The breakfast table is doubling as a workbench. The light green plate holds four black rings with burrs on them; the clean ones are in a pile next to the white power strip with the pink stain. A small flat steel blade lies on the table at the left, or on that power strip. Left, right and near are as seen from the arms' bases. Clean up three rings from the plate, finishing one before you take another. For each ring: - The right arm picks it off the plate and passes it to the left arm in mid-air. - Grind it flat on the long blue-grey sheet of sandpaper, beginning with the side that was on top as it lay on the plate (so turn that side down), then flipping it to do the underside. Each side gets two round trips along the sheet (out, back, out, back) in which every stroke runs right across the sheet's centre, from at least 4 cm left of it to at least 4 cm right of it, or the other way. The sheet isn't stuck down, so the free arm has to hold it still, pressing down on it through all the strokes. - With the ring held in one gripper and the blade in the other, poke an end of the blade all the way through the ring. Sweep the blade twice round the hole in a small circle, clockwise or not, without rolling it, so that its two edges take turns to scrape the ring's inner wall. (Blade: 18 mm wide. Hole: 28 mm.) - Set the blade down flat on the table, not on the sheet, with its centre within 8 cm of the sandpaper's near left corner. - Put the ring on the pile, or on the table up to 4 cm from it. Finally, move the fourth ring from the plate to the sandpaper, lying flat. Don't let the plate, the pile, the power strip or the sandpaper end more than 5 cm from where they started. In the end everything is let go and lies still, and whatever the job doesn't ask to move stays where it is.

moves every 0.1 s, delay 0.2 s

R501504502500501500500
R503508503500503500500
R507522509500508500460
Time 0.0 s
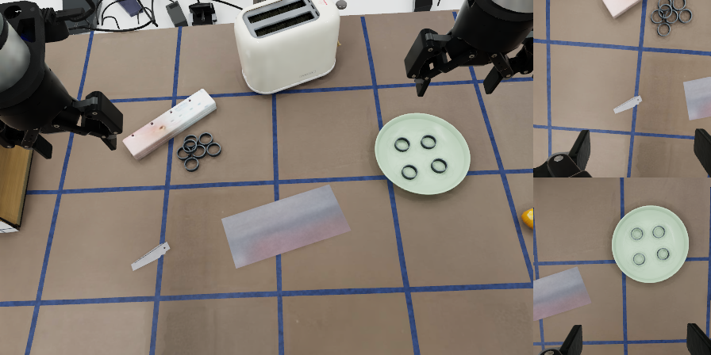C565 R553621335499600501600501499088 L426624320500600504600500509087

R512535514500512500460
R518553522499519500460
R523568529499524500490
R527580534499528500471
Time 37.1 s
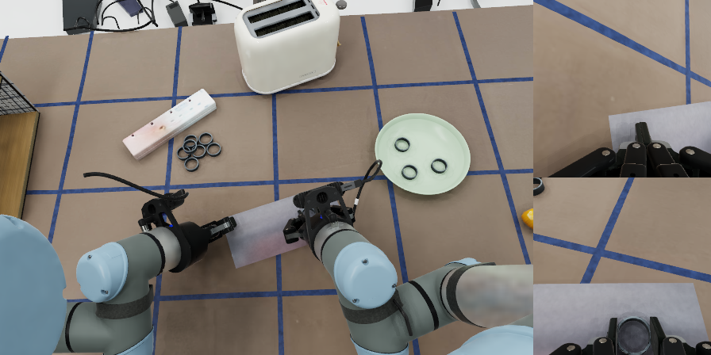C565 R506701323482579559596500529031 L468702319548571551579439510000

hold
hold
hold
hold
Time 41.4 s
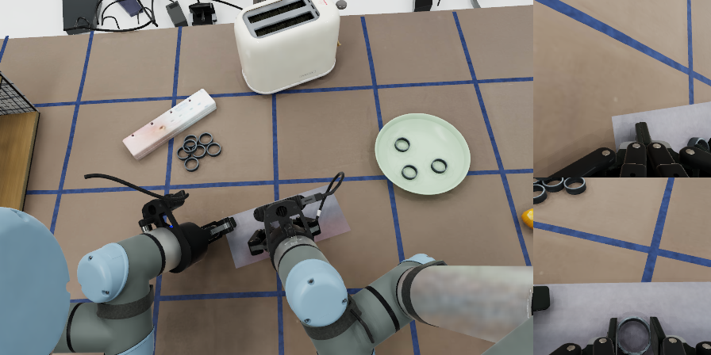C565 R489701318482579559596500529031 L467703319548571552579439510000

R478501492
R482501493
R486501494
R492501496
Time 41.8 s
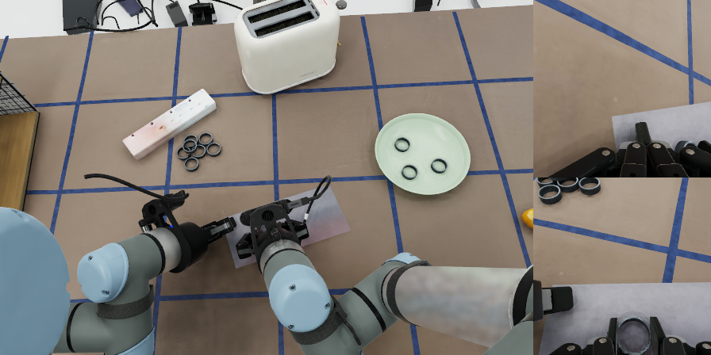C565 R484701316482579559596500529031 L467703319548571552579439510000

R496501498
R502501500
R507501501
R513501503
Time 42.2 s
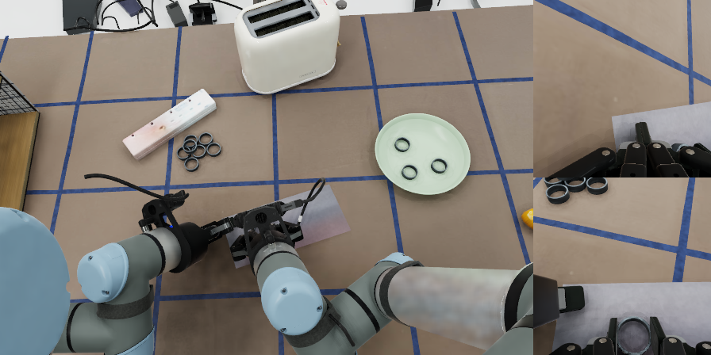C565 R481701316482579559596500529031 L467703319548571552579439510000

R518501505
R523501506
R524501507
R525501507
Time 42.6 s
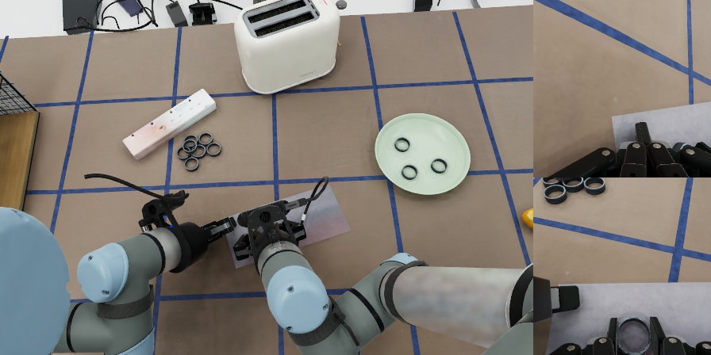C565 R483701316482579559596500529031 L467703319548571552579439510000

R526501507
R526500507
R526501507
R525501507
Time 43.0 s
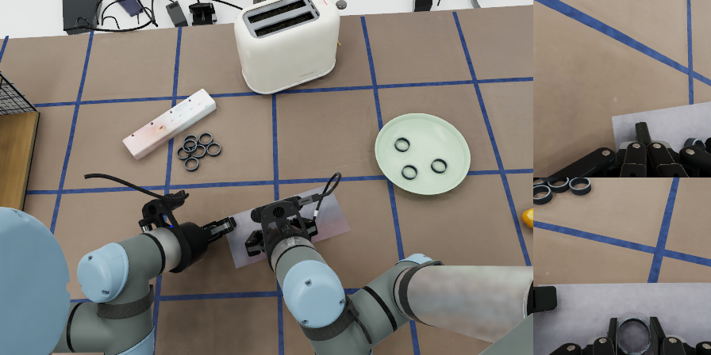C565 R489701318482579559596500529031 L467703319548571552579439510000

R525501507
R526501507
R526501507
R530501508
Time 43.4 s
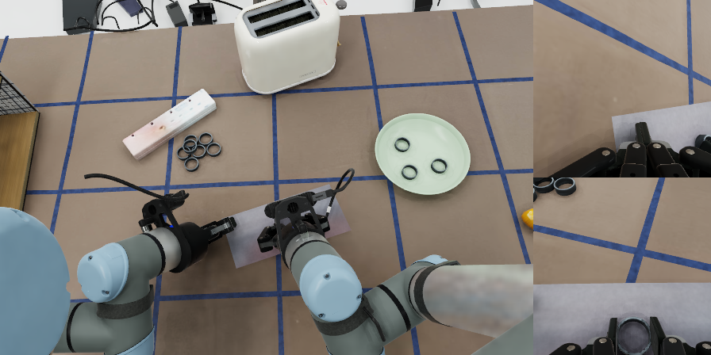C565 R494701319482579559596500529031 L468703319548571552579439510000

R530501508
R526501507
R526501507
R528501508
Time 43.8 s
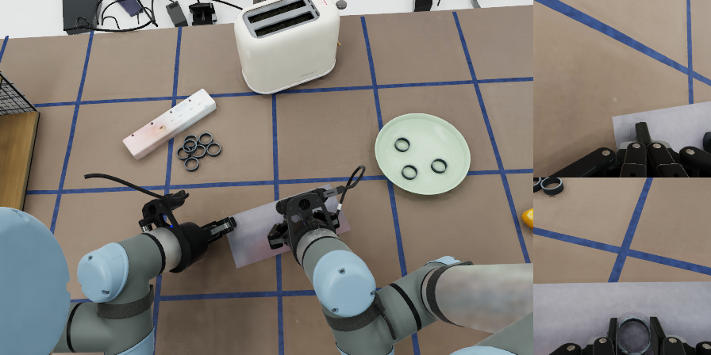C565 R498701321482579559596500529031 L468703319548571552579439510000

R523501507
R514501504
R512501503
R505501501
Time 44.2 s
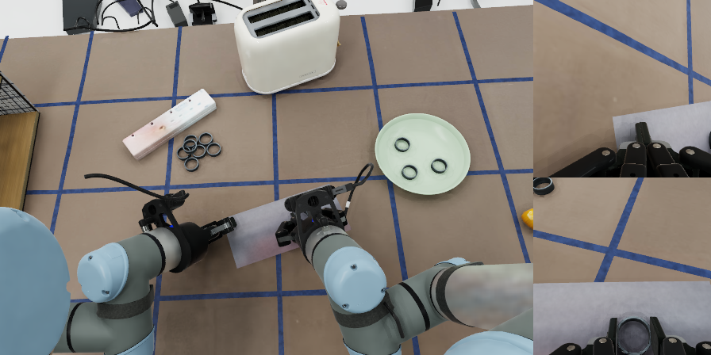C565 R502701322482579559596500529031 L468703319548571552579439510000

R497501498
R490500496
R484500494
R478500493
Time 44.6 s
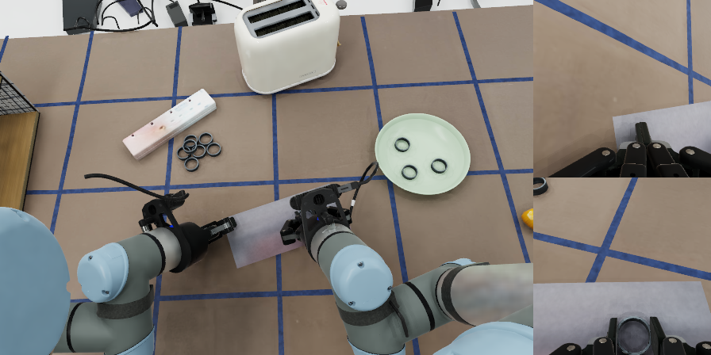C565 R504701322482579559596500529031 L468703319548571552579439510000

R476500492
R475501492
R475501492
R475501492
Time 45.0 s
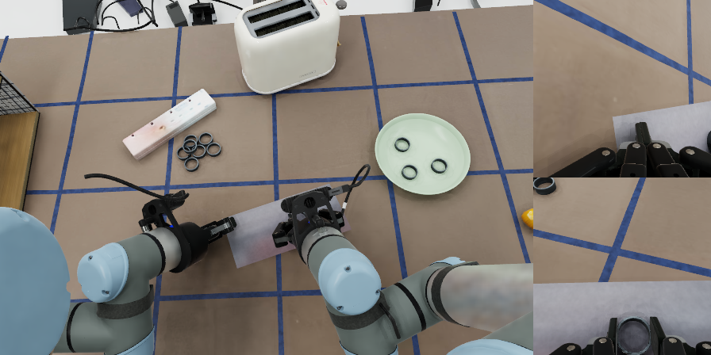C565 R500701321482579559596500529031 L468703319548571552579439510000

R475502492
R475502491
R475502491
R474502491
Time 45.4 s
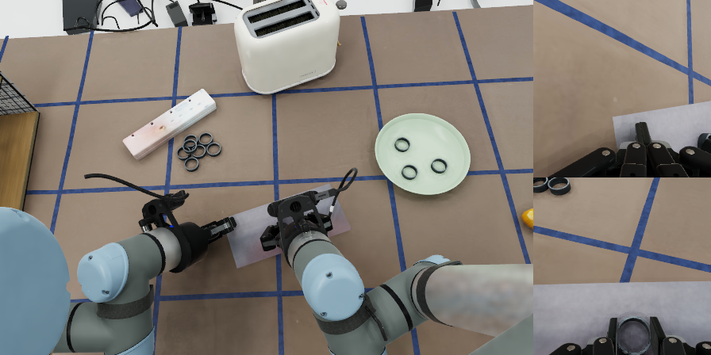C565 R495701320483579559596500529031 L468703319548571552579439510000

R474501490
R474501490
R474501490
R476501491
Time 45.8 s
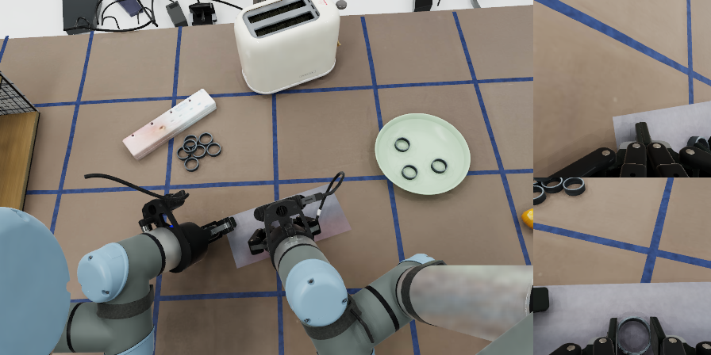C565 R489701318483579559596500528031 L468703319548571552579439510000

R478501492
R482501493
R486501495
R492501496
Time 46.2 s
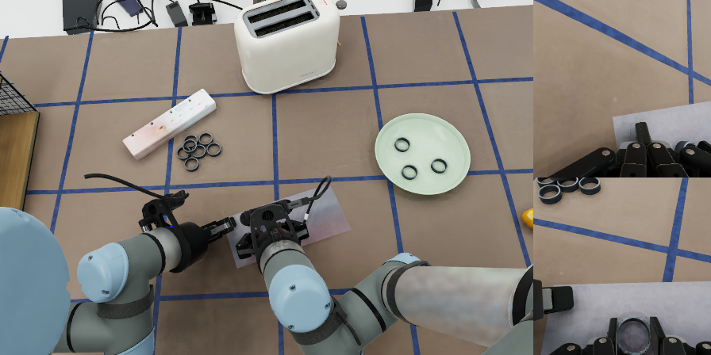C565 R484701316482579559596500529031 L468703319548571552579439510000

R496501498
R502501500
R507501501
R513501503
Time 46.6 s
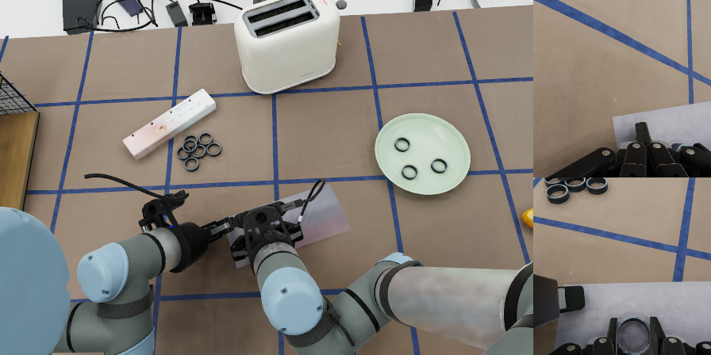C565 R481701316482579559596500529031 L468703319548571552579439510000

R518501505
R523500506
R524500507
R525501507
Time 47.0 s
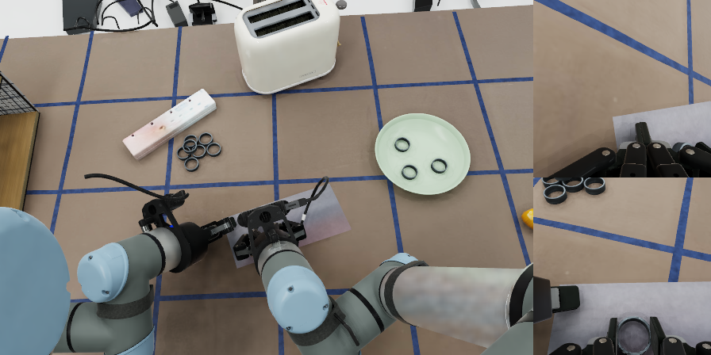C565 R483701316482579559596500529031 L468703319548571552579439510000

R525501507
R527501507
R532501509
R532500509
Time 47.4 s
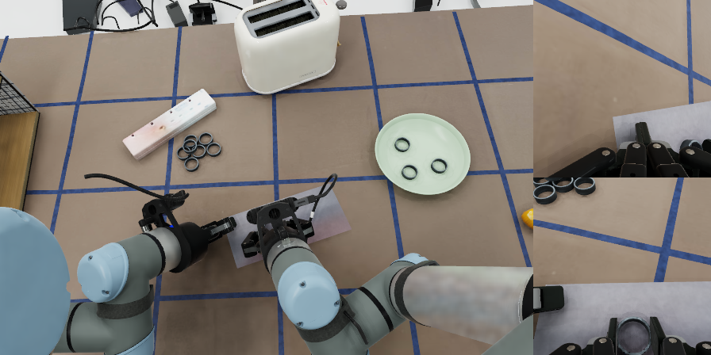C565 R487701317482579559596500529031 L468703319548571552579439510000

R529500508
R532500509
R537500511
R534500510
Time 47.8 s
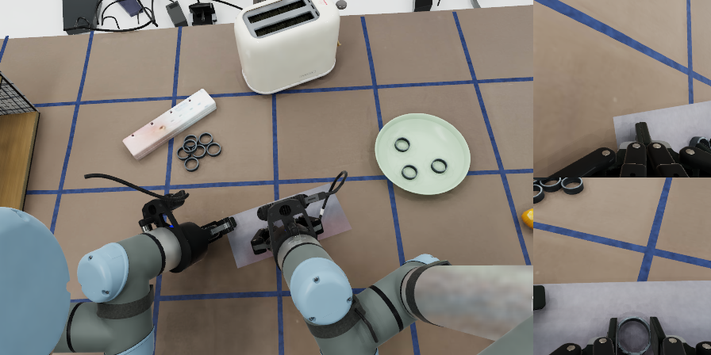C565 R492701319482579559596500529031 L468703319548571552579439510000

R528500508
R522500506
R519501505
R517501505
